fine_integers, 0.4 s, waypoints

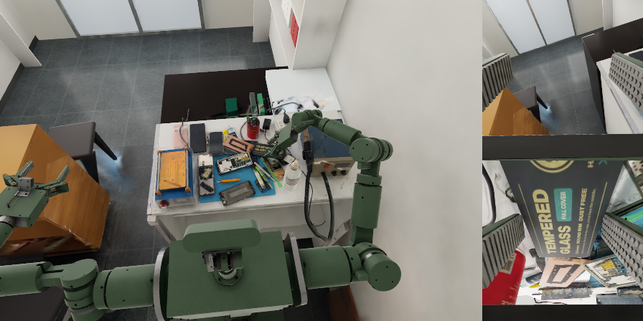R 607 -216 26, 18 47 -87, -95 32 -2, 73. L 340 511 444, 94 1 -35, -10 -95 -29, 85. Camera -123 -32 1125, 53 -4 -85, -9 -100 -1
60735,-21572,2611,-15710,21701,3937,7265,33952,51121,44394,-24175,3675,-16674,8520

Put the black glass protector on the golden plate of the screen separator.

60581,-20932,4660,-15044,21806,4252,6540,33952,51121,44394,-24175,3675,-16674,8520
